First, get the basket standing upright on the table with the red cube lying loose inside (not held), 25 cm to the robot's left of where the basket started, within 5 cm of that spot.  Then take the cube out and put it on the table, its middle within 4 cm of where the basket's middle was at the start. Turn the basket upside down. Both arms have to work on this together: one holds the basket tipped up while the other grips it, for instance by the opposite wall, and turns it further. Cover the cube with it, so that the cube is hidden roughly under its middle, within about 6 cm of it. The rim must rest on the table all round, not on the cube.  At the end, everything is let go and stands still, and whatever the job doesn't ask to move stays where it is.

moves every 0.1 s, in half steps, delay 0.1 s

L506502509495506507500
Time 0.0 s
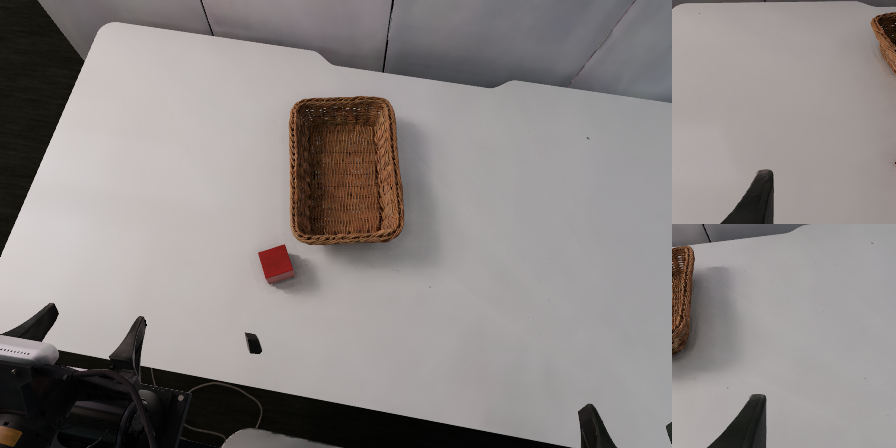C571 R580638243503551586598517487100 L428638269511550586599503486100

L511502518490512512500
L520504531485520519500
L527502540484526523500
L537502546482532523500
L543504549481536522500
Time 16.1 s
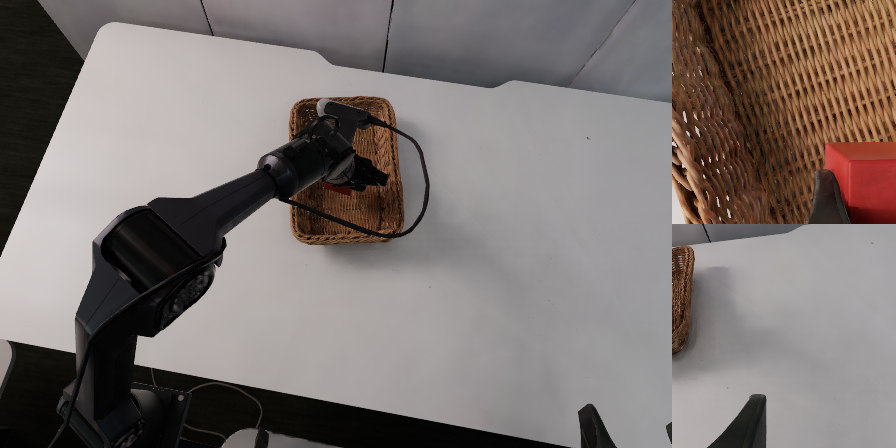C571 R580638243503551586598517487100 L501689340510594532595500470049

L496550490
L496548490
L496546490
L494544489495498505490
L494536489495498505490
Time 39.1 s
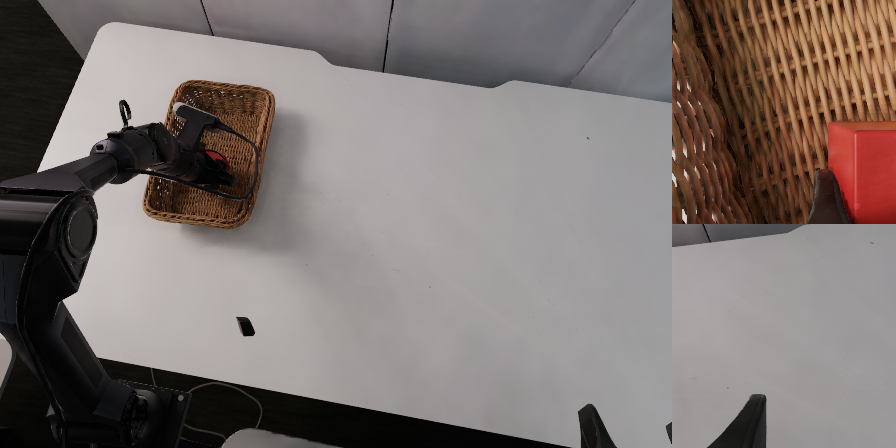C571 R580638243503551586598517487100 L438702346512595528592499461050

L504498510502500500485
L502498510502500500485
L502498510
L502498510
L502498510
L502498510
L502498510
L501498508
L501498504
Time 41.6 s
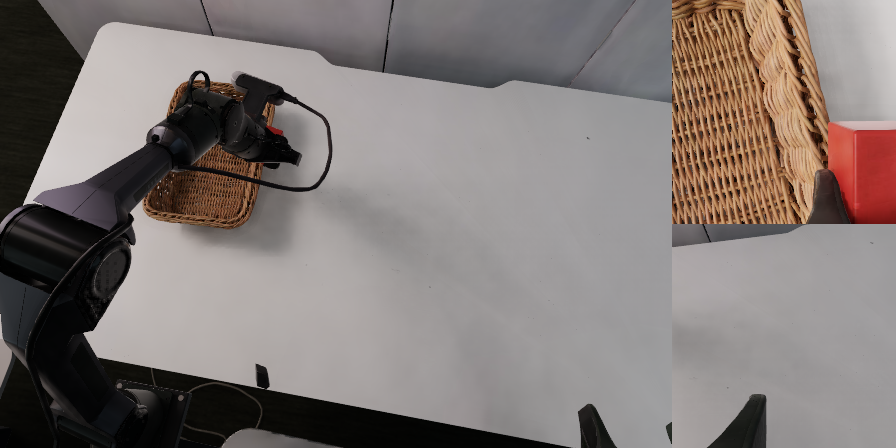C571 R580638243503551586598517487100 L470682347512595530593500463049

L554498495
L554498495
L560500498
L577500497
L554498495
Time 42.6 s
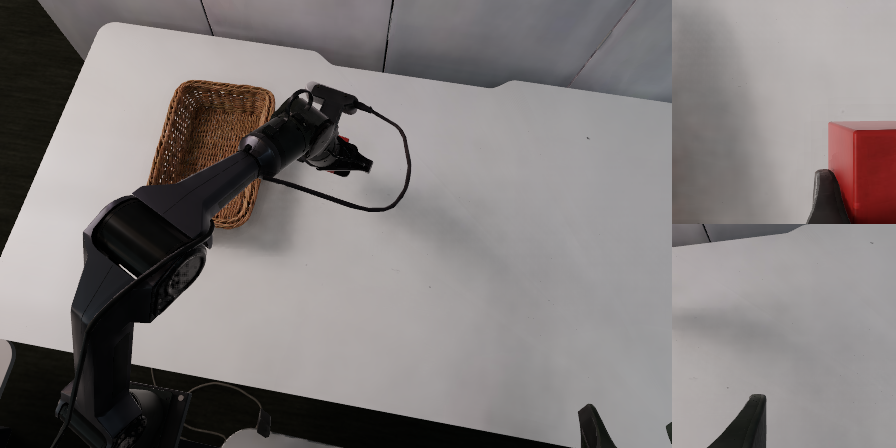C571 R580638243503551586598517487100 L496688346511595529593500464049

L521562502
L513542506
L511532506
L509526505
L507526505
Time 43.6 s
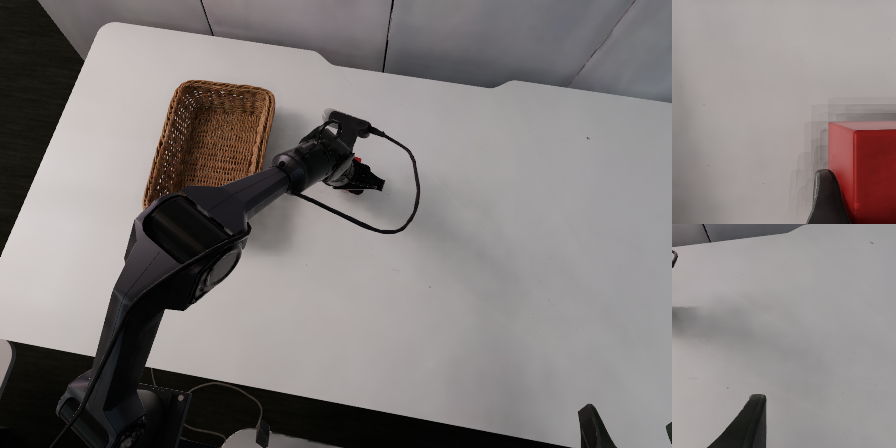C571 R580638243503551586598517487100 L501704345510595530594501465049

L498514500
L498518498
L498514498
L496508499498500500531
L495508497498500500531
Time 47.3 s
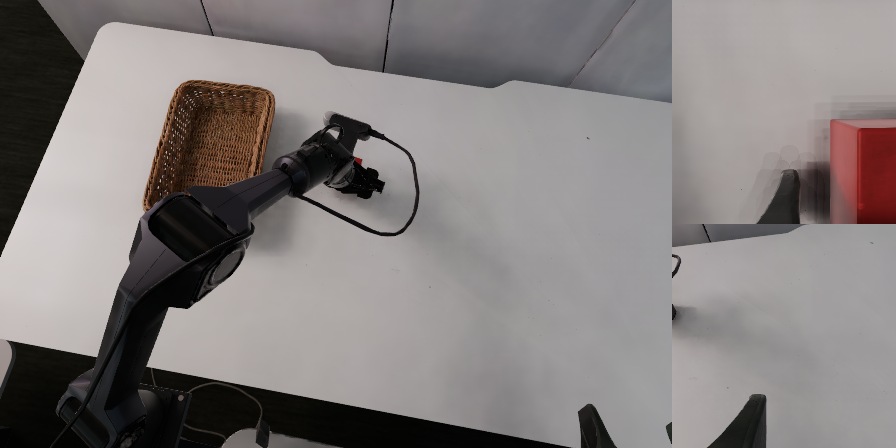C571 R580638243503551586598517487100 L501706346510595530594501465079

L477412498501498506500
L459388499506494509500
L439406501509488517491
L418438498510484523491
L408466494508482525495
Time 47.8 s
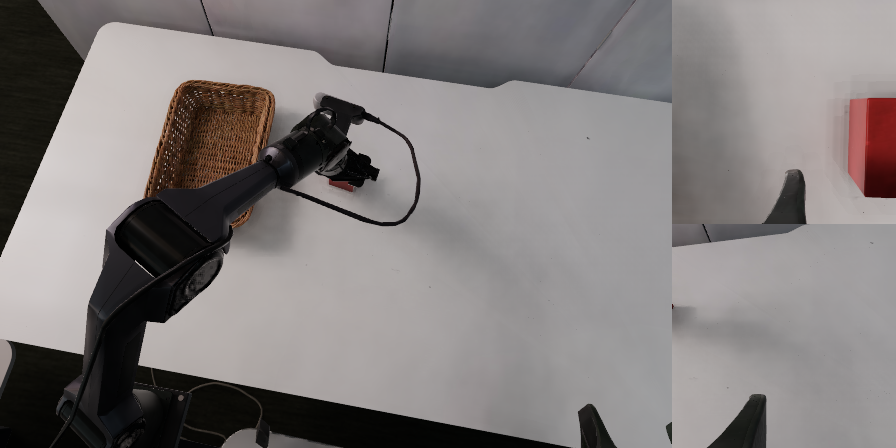C571 R580638243503551586598517487100 L495691345503594533595508468073

L403476493509482527492
L408474498508482525492
L417474500508484523500
L431478500507486517500
L441480500506488513494
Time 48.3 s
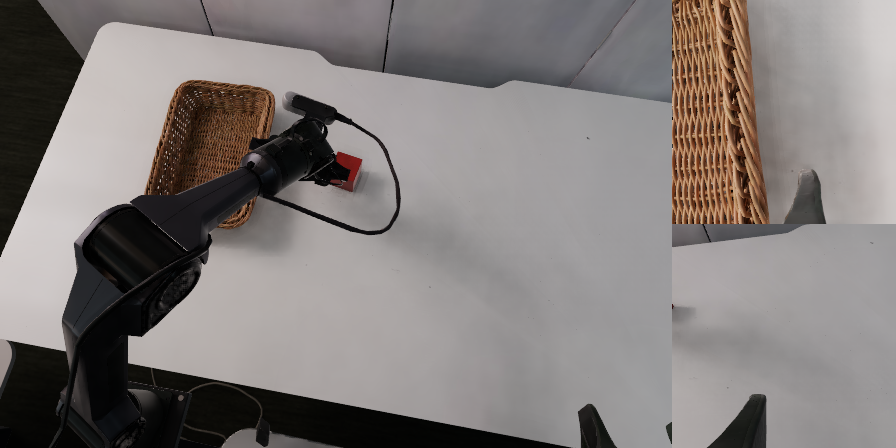C571 R580638243503551586598517487100 L479687344484591537594526478064

L449482499504490511494
L455484500504492511500
L461486499504492510500
L467486500503492508500
L469488499503492506500
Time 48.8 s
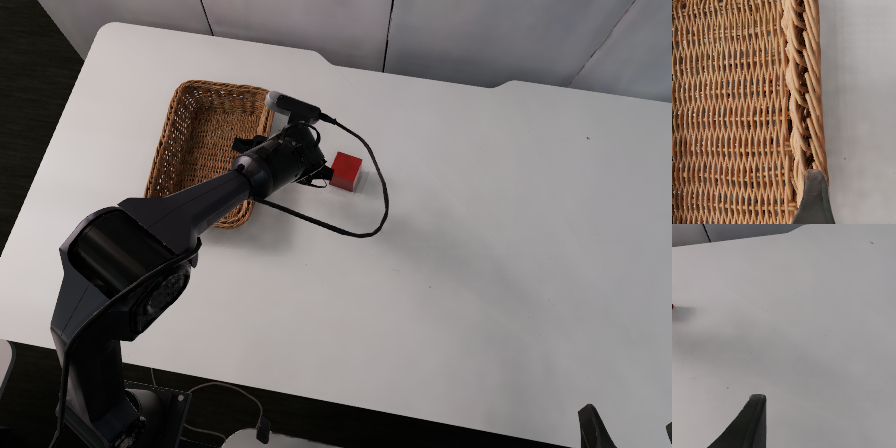C571 R580638243503551586598517487100 L471685343475589539593533483058

L470488501503494506500
L469488499503494506500
L471488499503494506500
L478488500501494506500
L484490501
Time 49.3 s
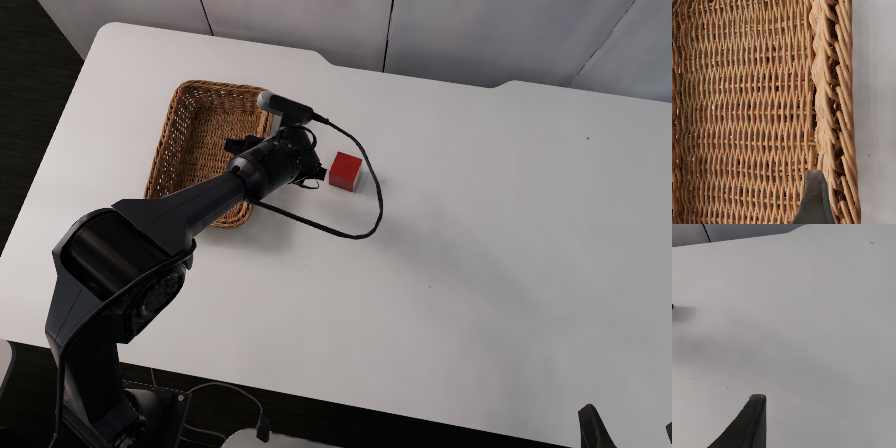C571 R580638243503551586598517487100 L467684343471587540592537486058

L486492500
L490492504
L490492504
L490492504
L492492503
L492492503
L490492504
L490492504
L490492504
L492492503
L492492503
L492492503
L494492503
L494492503
L496492503
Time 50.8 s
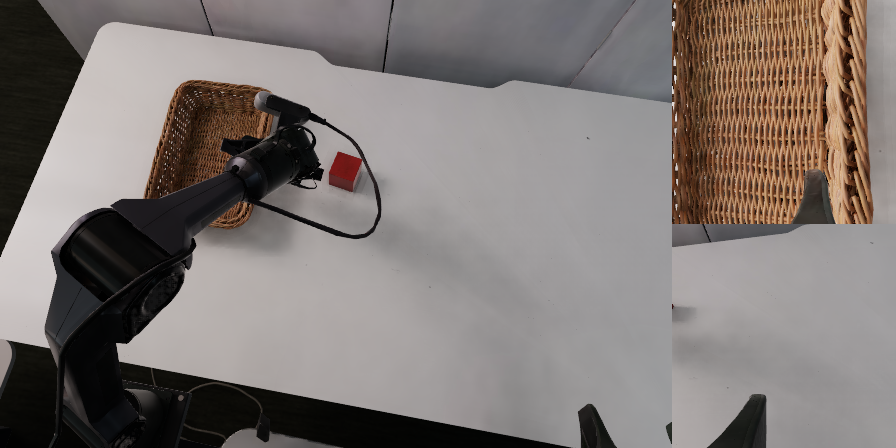C571 R580638243503551586598517487100 L466684343469587539591538487058

L496492503
L497492505
L499494504
L498496502
L500496502
L500496502
L500496502
L500496502
L492518514
L486540525
L483556531502500498494
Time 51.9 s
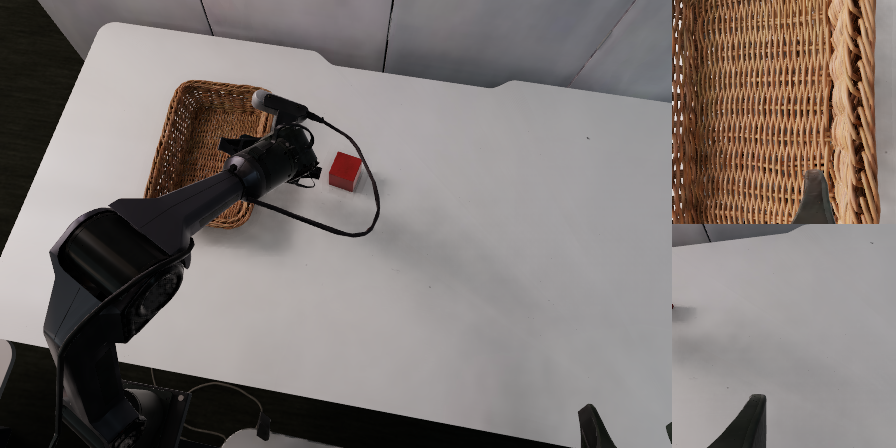C571 R580638243503551586598517487100 L464684344468586539591539488058

L487562531500500498494
L490556526
L493546519
L497536519
L499530516
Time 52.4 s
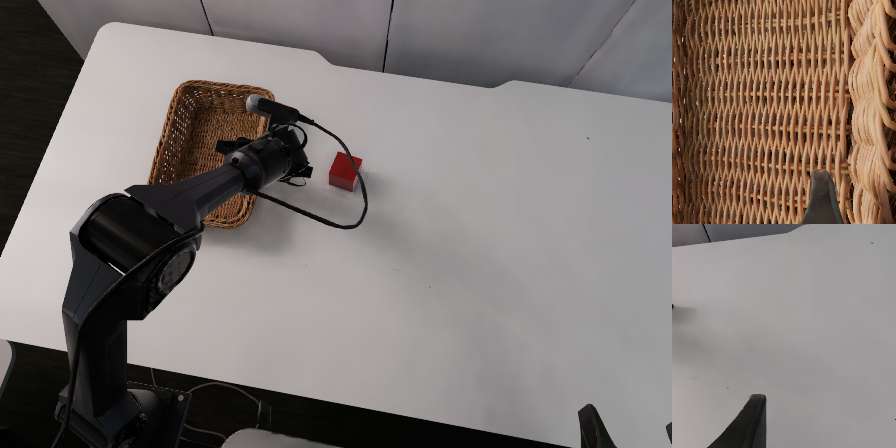C571 R580638243503551586598517487100 L461694348468587538591539489053

L498526514
L500522512
L500522512
L500522512
L500524512
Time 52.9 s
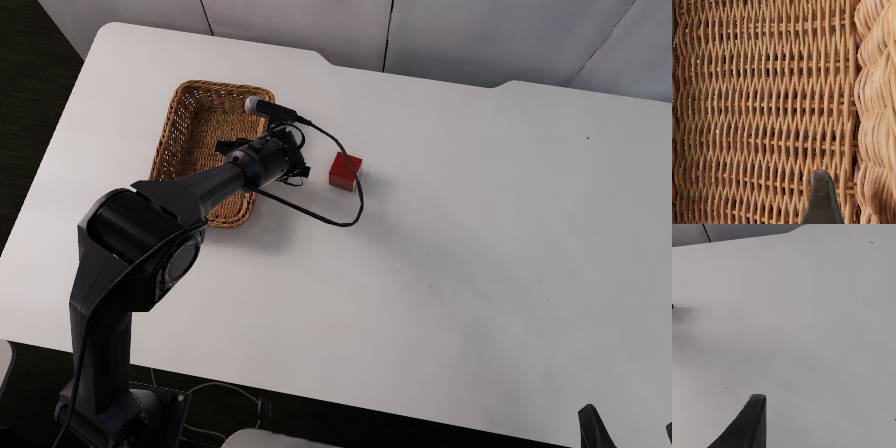C571 R580638243503551586598517487100 L459697350468587538591539489053

L502520510
L503514508502502498460
L505510505502502498460
L505508503500502498462
L504508501500502498481
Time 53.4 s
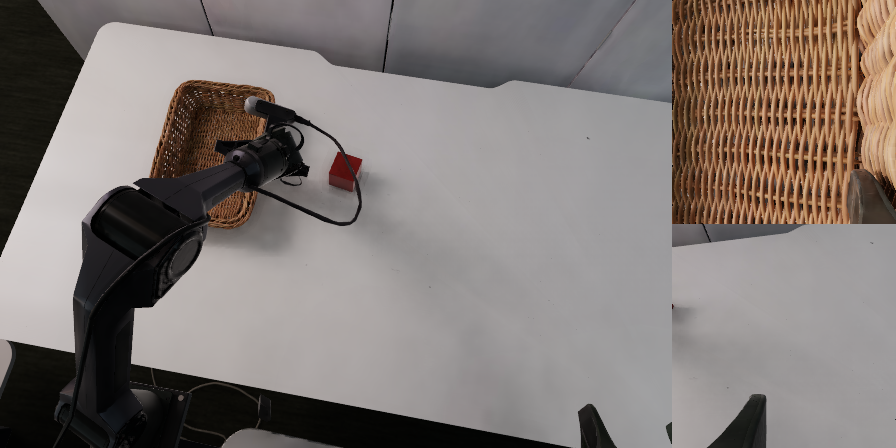C571 R580638243503551586598517487100 L459699351468586539591539489013

L502510502500502498487
L504510501500502498487
L504510501500502498487
L504510501
L504508501
L504508501
L502508502
L502508502
L504508501
L504508501
L504508501
L504508501
L504508501
L502508502
L502508502
R495484519502496500500 L504478499
R492470538504494501500 L504450499
R483450566509488503500 L508416501500492486490
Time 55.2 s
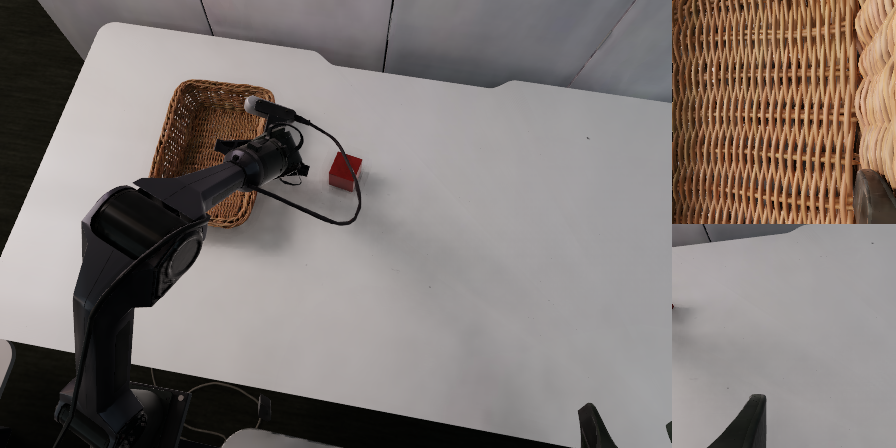C571 R580638244502551586598517487100 L459699351469587539592538489013

R476436583511486504500 L513382504504484475490
R469438587513484504500 L513378506505480471490
R466444583511484504500 L511388502505480471490
R466456573511484504500 L510410498502482475490
R464460571509484505500 L510418498502482475490
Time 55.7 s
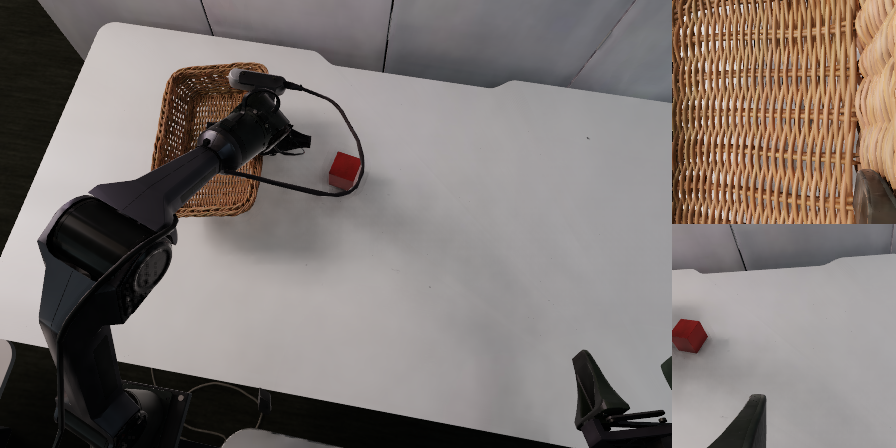C571 R575627261492546589598519499100 L463680353482590539598519501013

R458462574509484505500 L512418500501484473490
R459464570509484505500 L512420500504484475490
R453468569509484505500 L512420500503484473490
R449472570509484505500 L514420500505484471490
R451474567509486506500 L514424500505484473490
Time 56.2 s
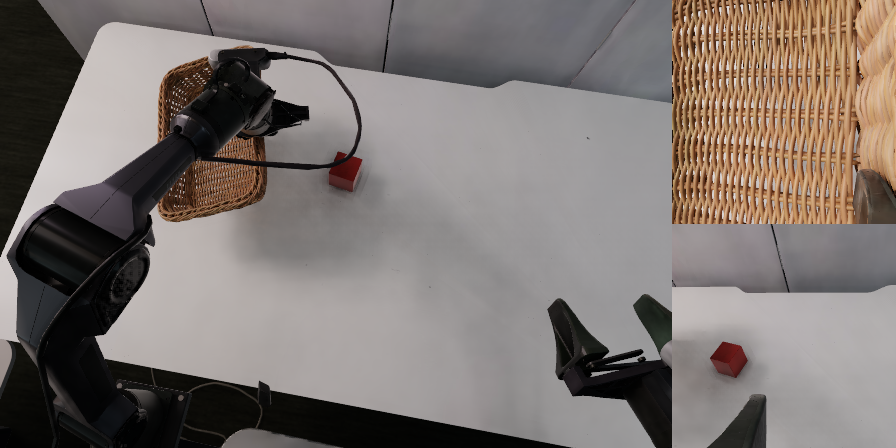C571 R567622273481542589597522511100 L465670354492592538599504513013

R451478566509488505500 L514424500505484473490
R445480567509488505500 L516424499505484471490
R446482562509488506500 L516426499505484471490
R442486561509486506500 L516426499505482471490
R437488560509486505500 L518424501505482469490
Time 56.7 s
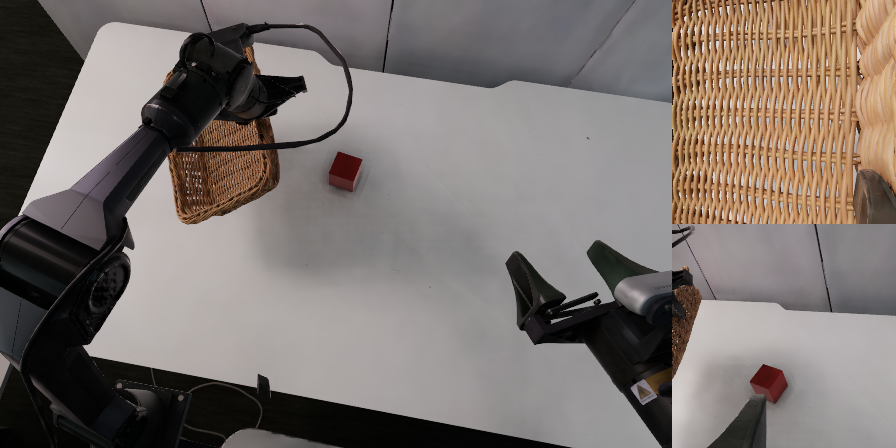C571 R556619286470537588594526521100 L468659355504592540596486524013

R437490556507486505500 L516428499505484471490
R432494553507486507500 L516426499507484468490
R430498553509486506500 L518426499507484468490
R431498549507486507500 L518428499507484470490
R429502545507488507500 L520424500509484468490
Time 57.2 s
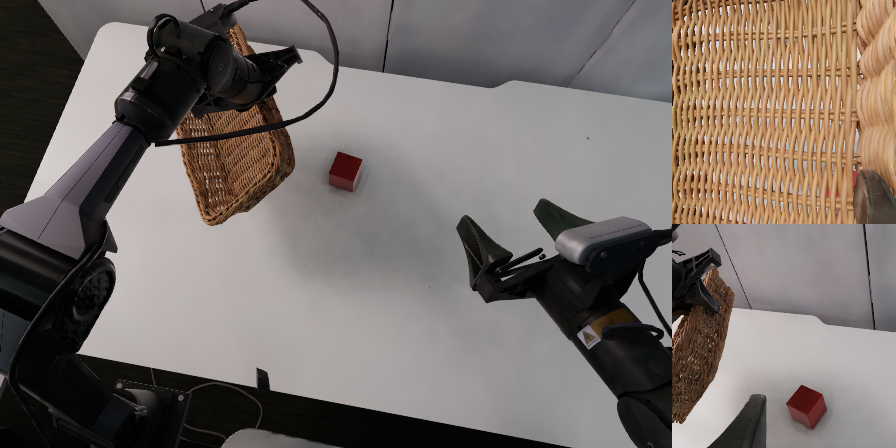C571 R542620297460534585591528531100 L470650355515589543588468536013

R426506543507488507500 L520422500509482468490
R430504539507488507500 L519422503509484468490
R427508537508490509500 L521420504511484468490
R423512534508490509500 L521418504510484466490
R426514531507490507500 L521420504511484468490
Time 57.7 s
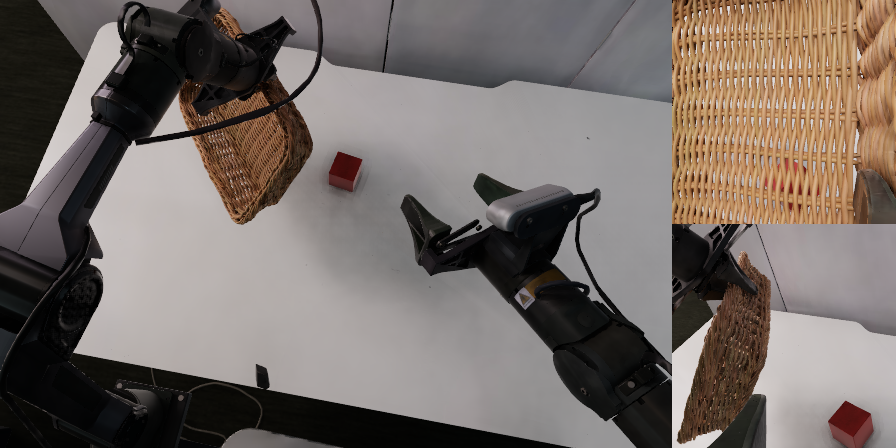C571 R526624305450529582586531541100 L473640356525584547574451547013

R428516529507490507500 L519418505511484468490
R433518526507492507500 L519420503511484470490
R439516521507492505500 L519424503511486472490
R450512517507494505500 L516430501510488476490
R460508513505494503500 L514436502510490478490
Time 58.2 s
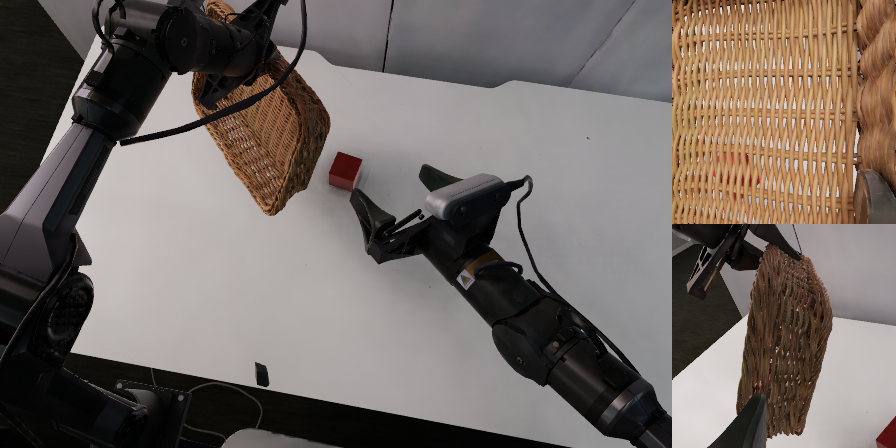C571 R512629309444526579582533547100 L475632357532579553559440554013

R468506512505496503500 L512440500511492480490
R471506509 L512444500511494482490
R475504506505498503500 L512448498509496484490
R479504508 L510452498508496486490
R483502509505498503500 L510454498508498486490
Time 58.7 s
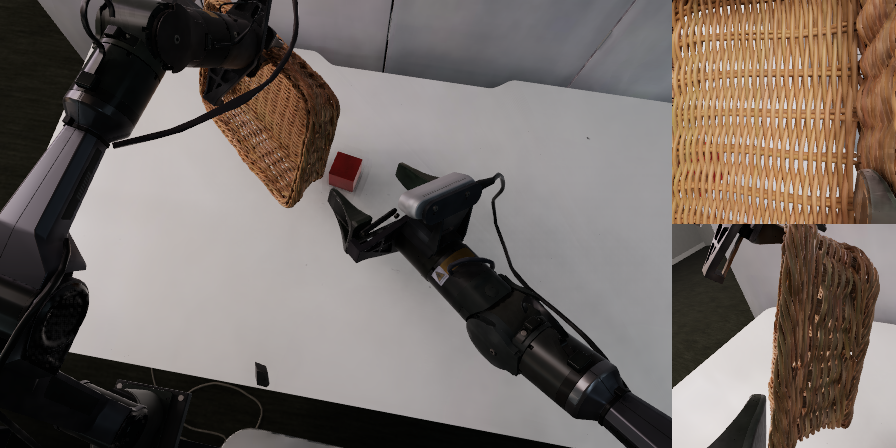C571 R507632310442524578580534549100 L476628358535575556552435555013

R483502507 L510452498508498486490
R483504507 L510450498510496486490
R483500505 L508450499510498488490
R491498506 L508454497508498490490
R495496505 L508458497509500492490
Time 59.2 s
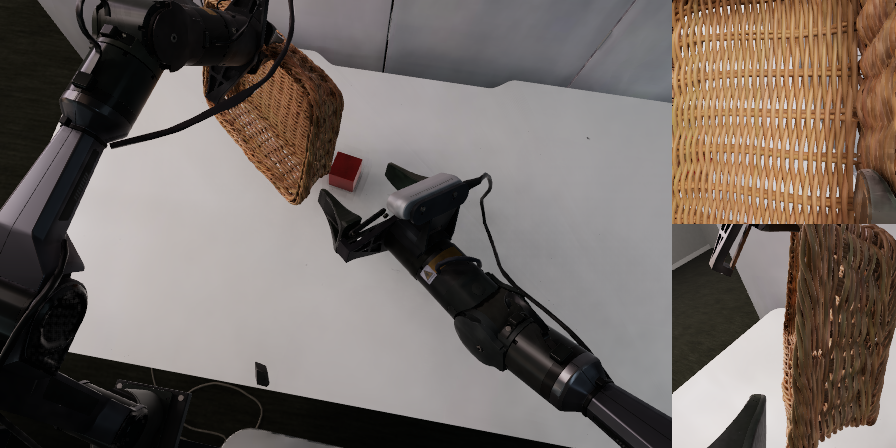C571 R504633311441523577579534550100 L477627358537574557548433556013

R497496505 L508460497509500492490
R497496505 L506460497509500492490
R499496504 L506460497509500492490
R499496504 L508462497507502493490
R499496504 L507462495507502495490
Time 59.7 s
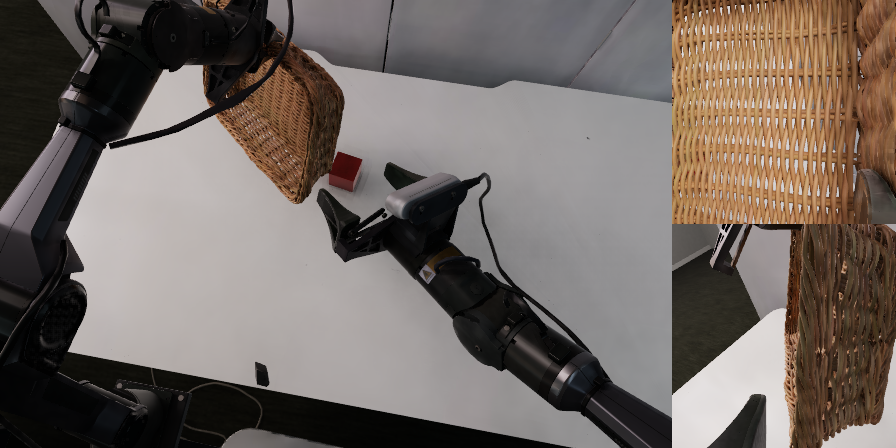C571 R504633311441523577579534550100 L477626358537573557547432556013

R499496504 L507464495507502495490
R499496504 L507466495507502495490
R499496504 L505466495507502495490
R499496504 L505466495507500495490
R499498504 L505466495507500495490
L505466495507500493490
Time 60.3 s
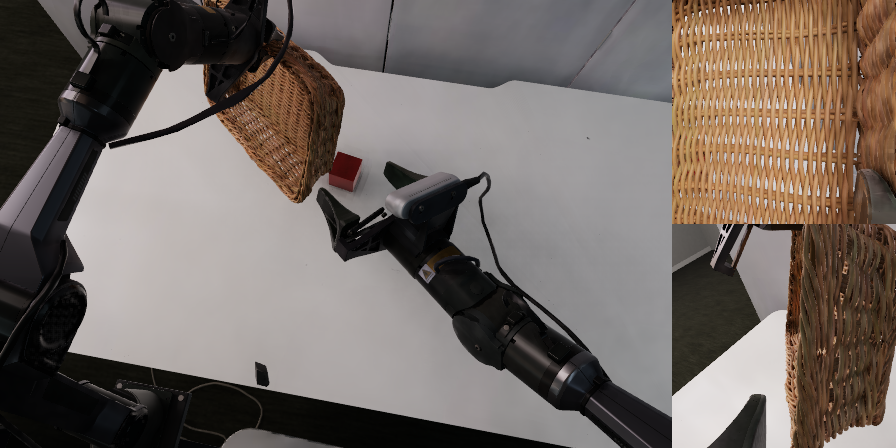C571 R504632311441522578579534551100 L477626358537573557547432556013

L505466495507502495490
L505466495507502495490
L505466495507502495490
L505466495507502495490
L507466495507502495490
L507466495507502495490
L507466495507502495490
L505466495507502495490
L505466495507502495490
L506470497505500495490
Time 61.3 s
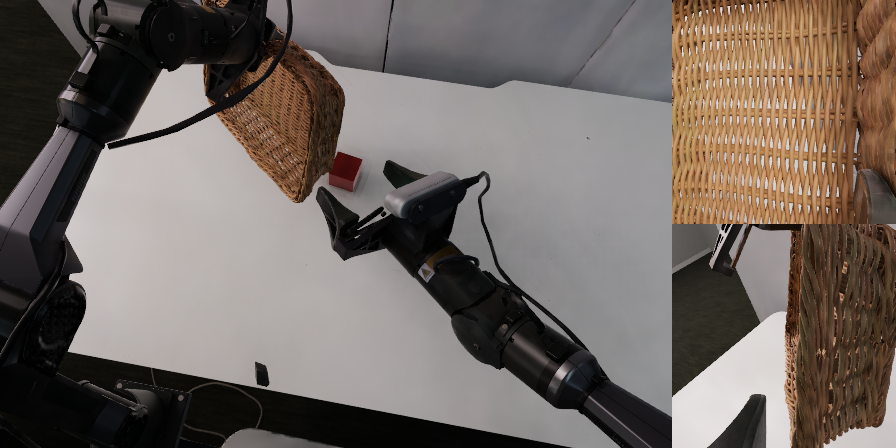C571 R504633311441522578579534551100 L477625358537573558547432556013

L506474497505502495490
L504474497505500495490
L504476497506500497490
L506476497506502497490
L504476497506502497490
R485502521 L502476498506500497490
R471506542496500501500 L504476497506500497490
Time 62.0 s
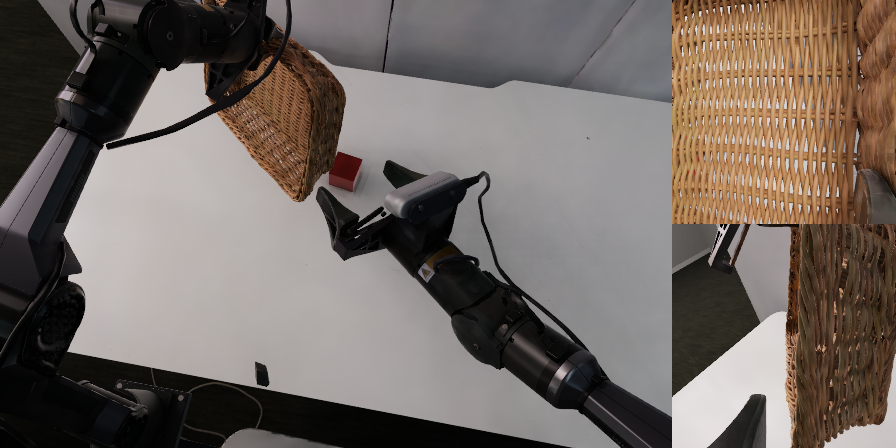C571 R503632312441522578579534551100 L477624358538572558546431556013

R457510558 L504476497505500495490
R454518563494502499500 L502476498506500497490
R464520547494500499500 L502476498506502497490
R470520540 L504476497506502497490
R474518535 L504478497
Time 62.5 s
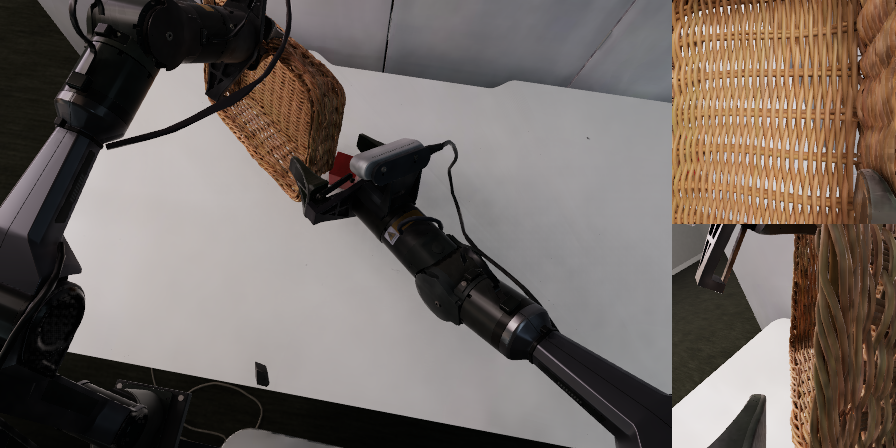C571 R494634323441522578579535550100 L477624358538572558546431556013

R478516534 L504478497506500497490
R483514529 L504478497
R486512525 L504478497
R489512520 L502478498
R491510516 L502478498
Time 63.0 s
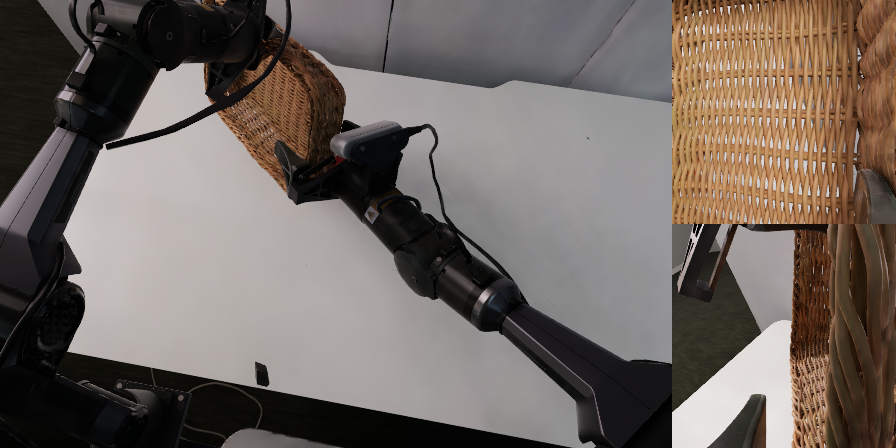C571 R489636329441522578579536550100 L477624358538572558546431556013

R496510511 L502478498
R496508511 L502478498
R494508511 L502478498
R494510513 L502478498
R497508509497500496460 L504482499
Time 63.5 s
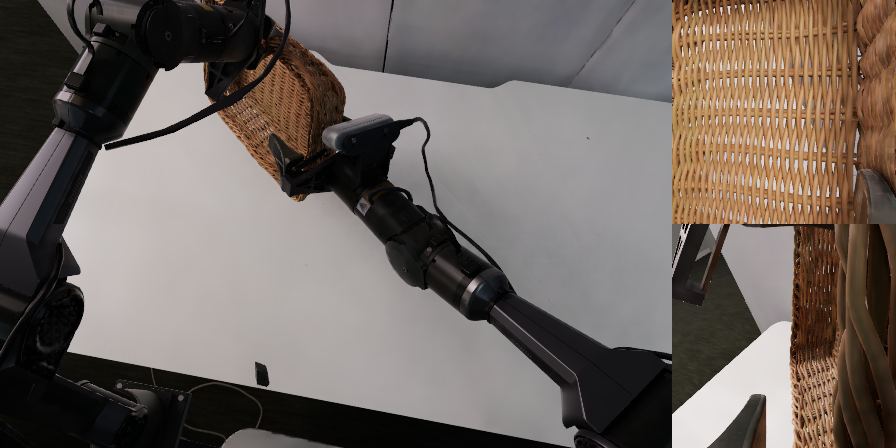C571 R487637332441522578579536550100 L477623358538572559546430555013

R501508504497500496460 L504488499
R502506502497500496463 L504492499
R504504501498500498480 L504494499
R504506499498500498480 L504494499
R502506500498500498481 L504494499
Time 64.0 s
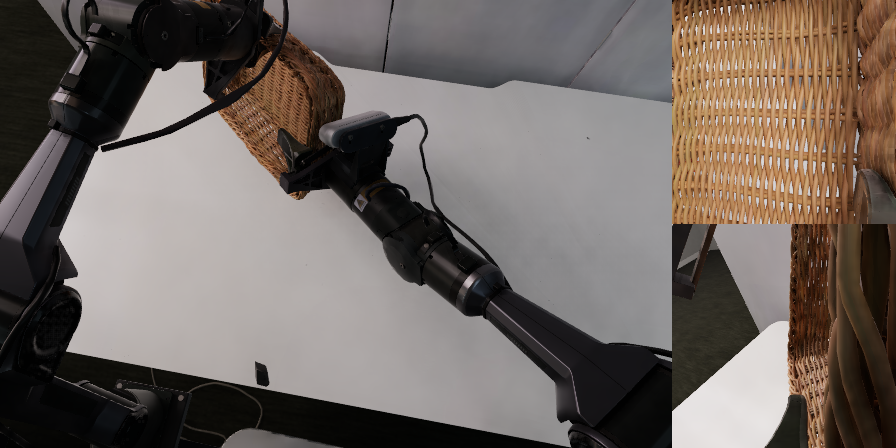C571 R487637333441523578579534550068 L477622358538571560546430554013

R502506500 L504496499
R502506500 L504496499
R502506500 L504494499
R504506499 L504494499
R504506499 L504494499
R502506500 L504494499
R502506500 L504496499
R502504500 L504496499
R502504500 L504496499
R502504500 L504496499
R502506500 L504496499
R502506500 L504496499
R502504500 L504496499
R502506500 L504496499
R502506500 L504496499
R502506500 L504496499
R502506500 L504496499
R502506500 L502496500
R502506498 L504498499
R502506498 L504498499
R502506498
R502506498
R502506498 L504498499
R502506498
R502506498
R502504498
R502504498
R502504500501498494490 L497496496503500493490
R500504500505498491490 L495496495506498489490
R500504500513496481490 L486494490515496479490
R500502498519492472490 L477492486519494470490
R500498498523492470490 L475492482525492467540
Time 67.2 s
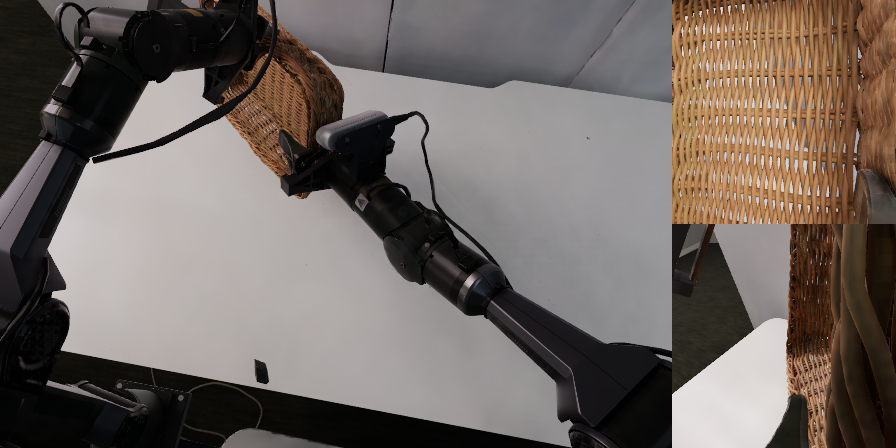C571 R487638333441523578581524554068 L475622357543563565538423551013

R500494498527492469490 L472494481524492465540
R500482500529492470490 L467496475525490467540
R498468502534492474482 L459510473520490474521
R499462504533492480482 L450512458513490480507
R497458505532494484482 L446510445509494484500
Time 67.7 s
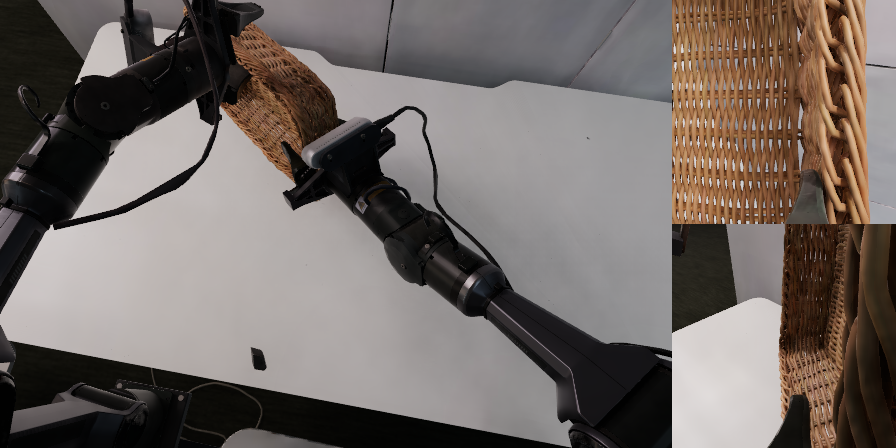C571 R487640332442527577580500561067 L471616350551537577514408535063

R497458505529496489490 L452510447505496491500
R499458504528496487490 L453508443501498496500
R499460504526496487490 L454506435498500498500
R499458504528496487490 L455510427496504499500
R499456506523498494490 L475524448492506499500
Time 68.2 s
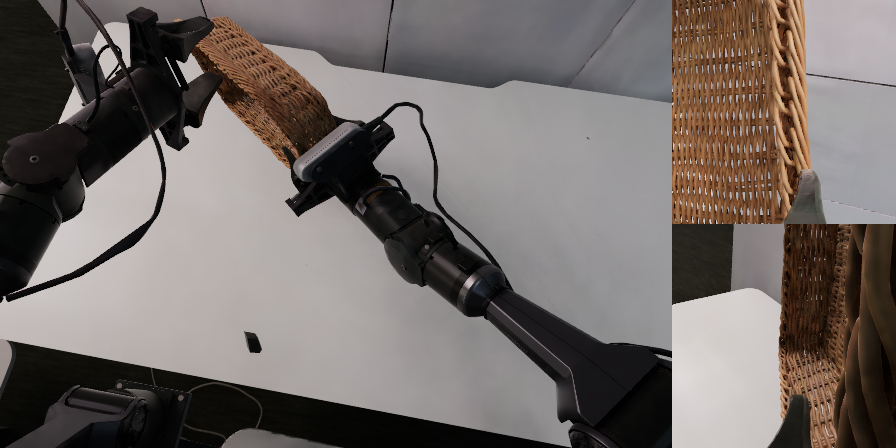C571 R487641332441527576576485564067 L460610340548528583507404528063

R499454506525496492490 L476528445490508502500
R499454506529496489490 L471524438488506502500
R499454506529496489490 L469524438488506502500
R509462506535494482490 L479528449486506502500
R519474507538494475490 L485534460486506502500
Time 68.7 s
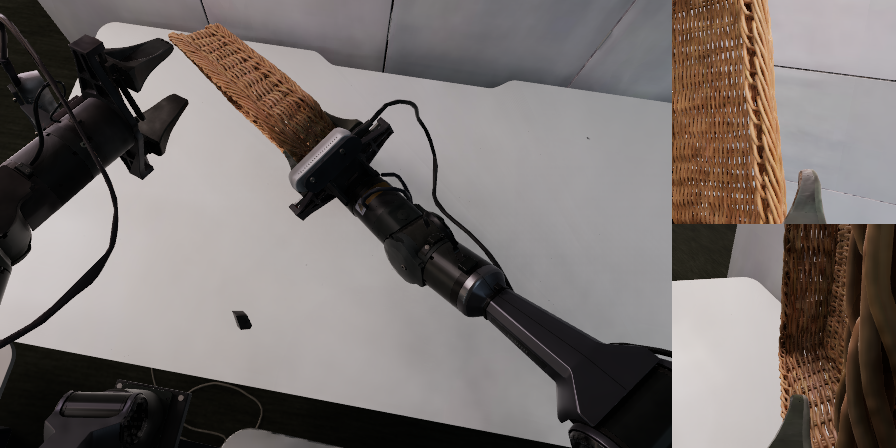C571 R488641332442528576570470565067 L453605329549526583506404526063

R527480505542492470490 L493538473486506502500
R530476507543490470490 L498542486486506502500
R530472507545490470490 L501544492486506502500
R527468505547490469490 L503542495486506500500
R527466505547488469490 L503542495486506500500
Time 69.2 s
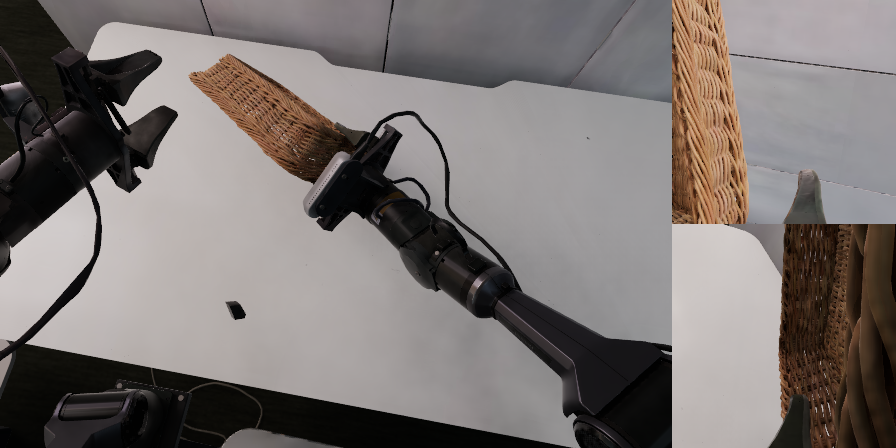C571 R494650332444532576554444563067 L452604325550526583507404527063

R525464506548488471490 L503542495488504500500
R525464506548488471490 L501542496488504502500
R525464506548488471490 L502542498488504502500
R525468506548488471490 L500540498488504502500
R523472506546488472490 L502540498488504502500
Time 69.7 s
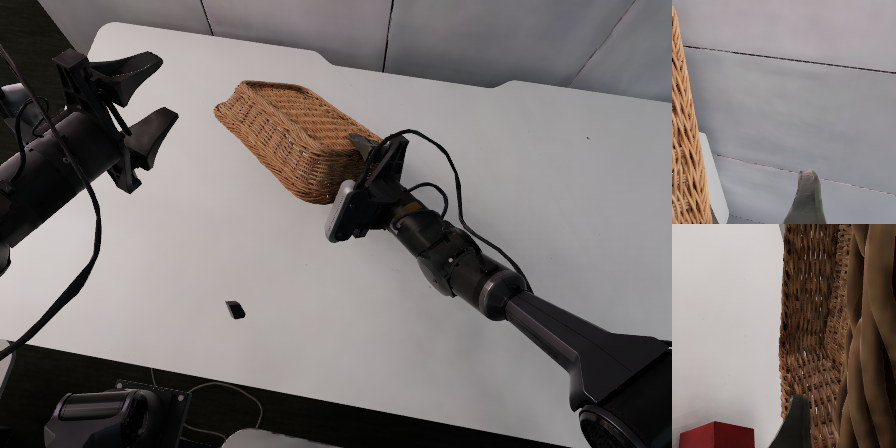C571 R501656331445533577529421554067 L452604325550527582507404527063

R523474506546488472490 L502540498488504502500
R521478506544488472490 L502540498488504502500
R511472506536492484490 L502540498488504502500
R507474507534492486490 L500540498488504502500
R507472507532492488490 L500540498488504502500
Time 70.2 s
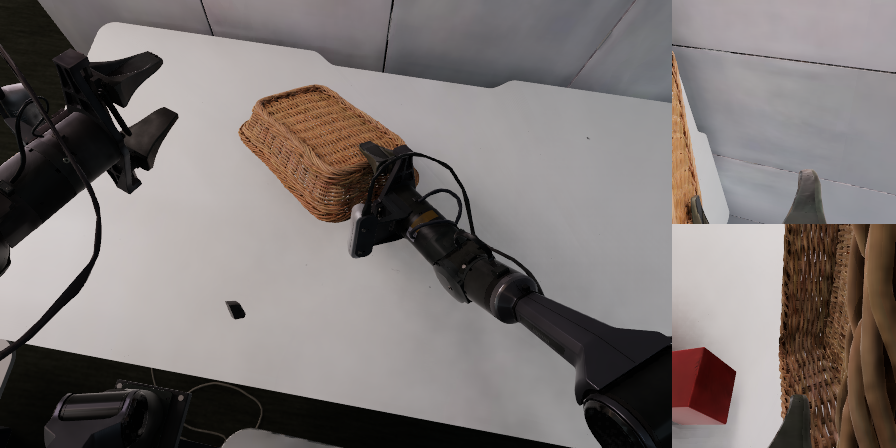C571 R508661331447532578504408540067 L452605325550527582507404528063

R507472507530492489490 L502534498490504502500
R505470507527494491490 L502532498490504502500
R501468508525494494490 L502532500490504502500
R501468508526494496490 L502532500490504502500
R501468508526494496490 L502530500490504502500
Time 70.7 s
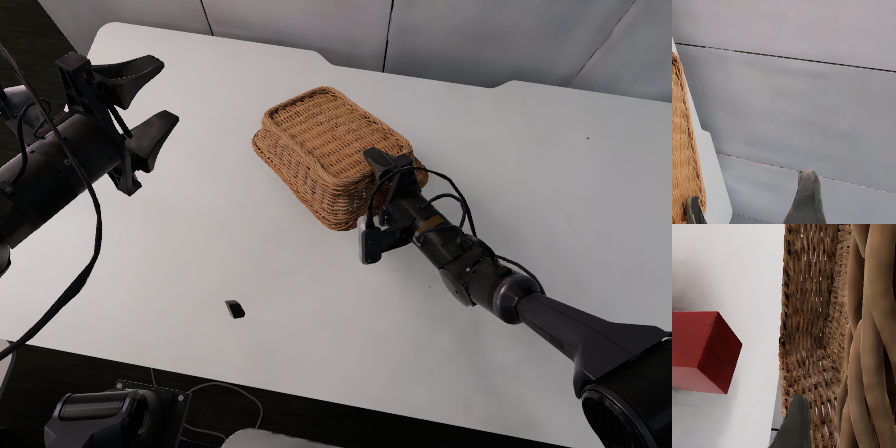C571 R511665331447532579491406532067 L452605325550528582507404528063

R501468508525494494490 L502530500490502500500
R499466506524494496490 L502530500492502499500
R497462507522496500490 L502530500492502499500
R493458507519496505490 L500528500492502501500
R491456508517496507490 L500526500492502501500
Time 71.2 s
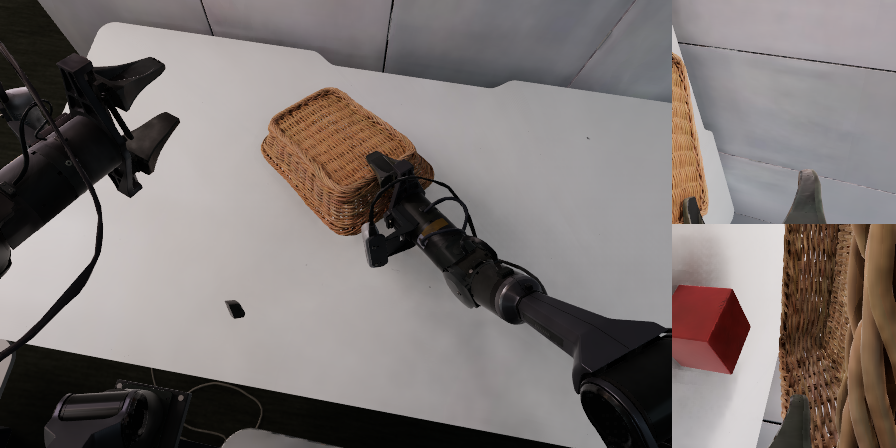C571 R512666331448532579484405527067 L452606325550529582507405529063

R491456508516498509490 L500526500492502501500
R491456508516498509490 L500524500492502501500
R491456508516498509490 L500524500492502499500
R491456508516498509490 L500524500494502499500
R491456508516498509490 L500524500494502501500
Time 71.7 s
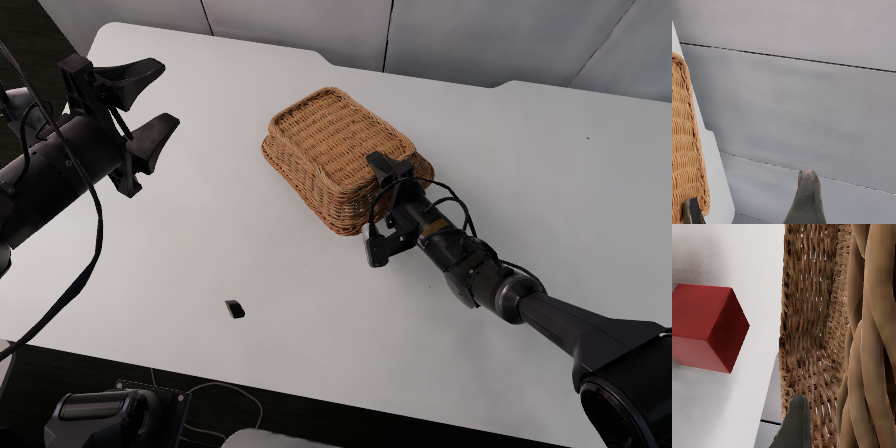C571 R512666331448531579484405527067 L452606325550529582507405529063

R491456508516498509490 L502524500494504501500
R491458508516498509490 L502524500492502499500
R491458508516498509490 L502524500492502499500
R493462507514498508490 L502524500492502499500
R493468505511498506490 L500524500494502501500
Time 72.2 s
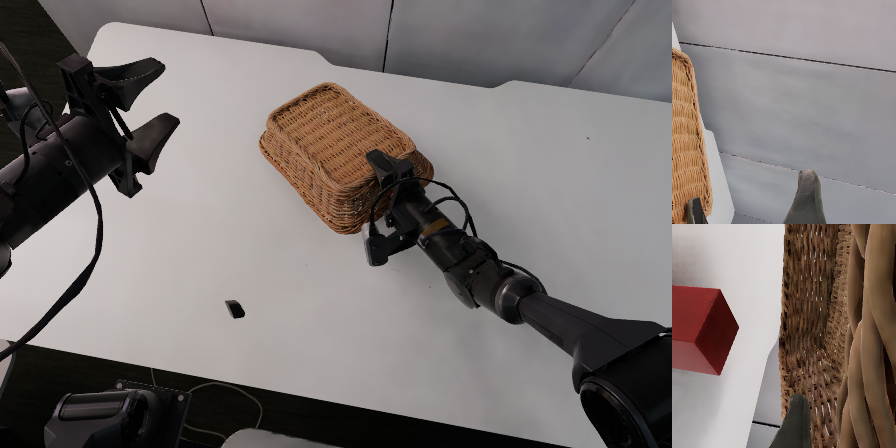C571 R512665331447529580485404524067 L452606325550529582507405529063

R493470505509498506490 L500524502494502501500
R493470505509498506490 L500524500494502501500
R493470505509498506490 L500524500492502501500
R493470505509498506490 L500524500492502501500
R495470507509500506490 L500524500492502499500
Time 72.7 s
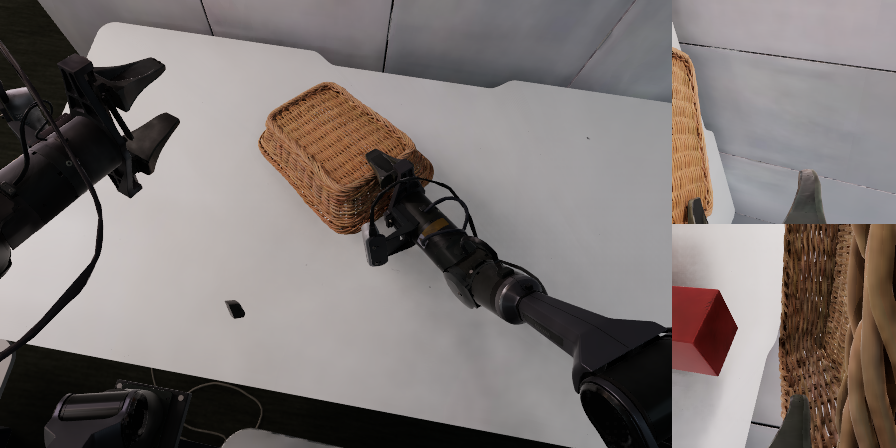C571 R512665331447529580485404524067 L452606325550529582507405529063

R495472507509500506490 L500524502494502499500
R497476507507500505490 L500524500494502501500
R497478505507500505490 L502524500494504501500
R497480505505500503490 L500524500494502499500
R497480505505500503490 L502524500492502499500
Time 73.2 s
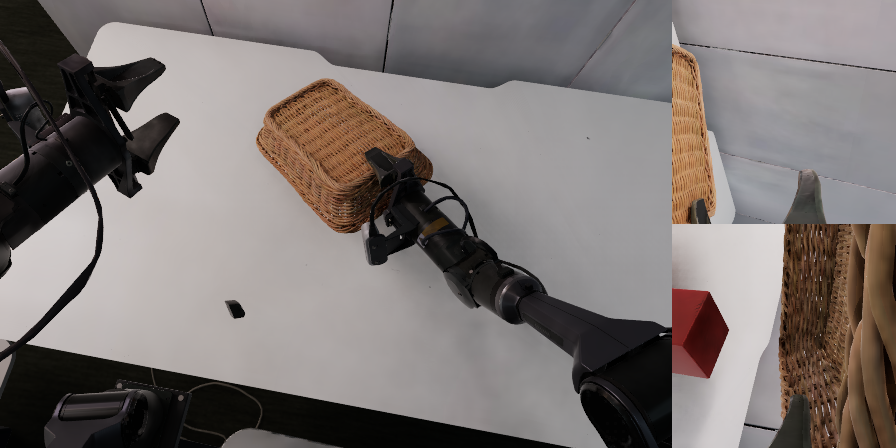C571 R512664331446527580486404523067 L452606325550529582508405529063

R497480505505500503490 L502524500492502499500
R497482505505500503490 L502524500492502499500
R501506516505500503490 L500524500494502501500
R503528526505500503490 L500524500494502501500
R503548528505500503490 L500524500492502501500
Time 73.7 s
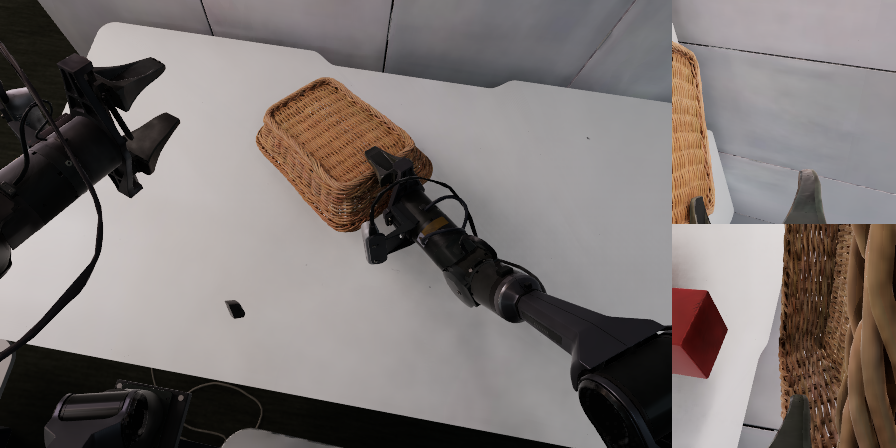C571 R512665332446526580486404522067 L452606325550529582507405529063

R502558524 L500524500492502501500
R499554516505500503490 L500524500492502501500
R498548511507500503490 L500524502494502501500
R497542507502500500506 L500524502494502501500
R499536506497500496500 L500522500494502501500
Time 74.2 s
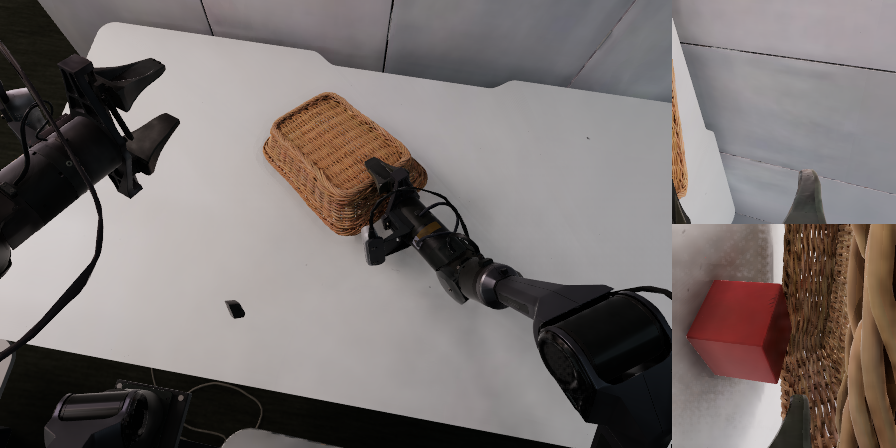C571 R512679335446527580486404523067 L452606325550529582507405529063

R503538504488500492516 L500522500494502499500
R504548499481500487516 L500524502494502499500
R507558495475500482527 L500522500494502501500
R507560493472500481518 L502524500494504501500
R505546493477500486509 L500524500492502499500
